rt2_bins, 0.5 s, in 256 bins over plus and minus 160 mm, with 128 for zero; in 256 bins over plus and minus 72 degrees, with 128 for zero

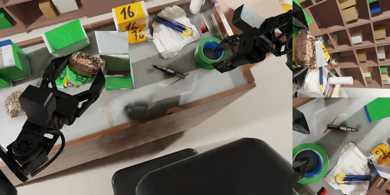R 397 -260 87, 29 41 -87, 81 -59 -1, 51. L 427 123 237, 79 -53 -30, -59 -79 -15, 73. Camera 153 49 745, 26 -8 -96, -29 -96 0

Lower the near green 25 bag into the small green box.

0 128 128 128 128 128 128 119 160 93 136 110 128 168 119
